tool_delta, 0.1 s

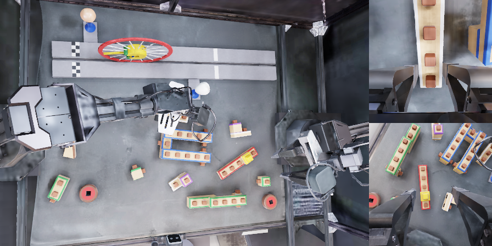R 440 634 -61, -54 82 -19, -47 -10 88, 50. L 158 851 100, -2 100 -1, -24 -1 -97, 31. Camera 870, 27 96 7, 96 -27 0

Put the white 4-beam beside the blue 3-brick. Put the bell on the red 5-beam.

R500500500500500500501 L504496499500502500513
